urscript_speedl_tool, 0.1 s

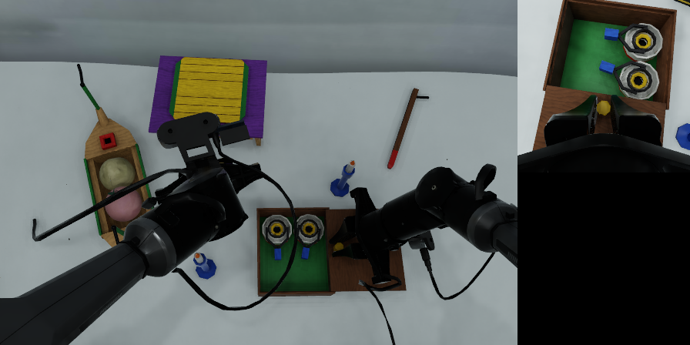R 135 728 151, -49 87 -8, -16 0 99, 15. L -75 640 240, -12 87 48, -96 1 -27, 24. Camera 791, 0 93 36, 100 0 0

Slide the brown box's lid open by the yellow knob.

speedl(in_tool([-0.003, 0.012, 0.007, -0.02, 0.02, 0.02]), a=5) # right
rq_move(255) # right
speedl(in_tool([0.000, 0.000, 0.000, -0.01, 0.02, 0.00]), a=5) # left
rq_move(190) # left
